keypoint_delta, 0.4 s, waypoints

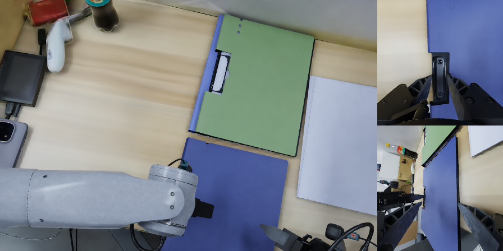R 170 832 60, -67 54 51, 55 82 -14, 75. L -19 860 113, 4 99 10, 97 -1 -24, 31. Camera 874, 0 94 33, 100 0 0

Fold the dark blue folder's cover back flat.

R490498504496495500500503501 L499500500470500508530499493
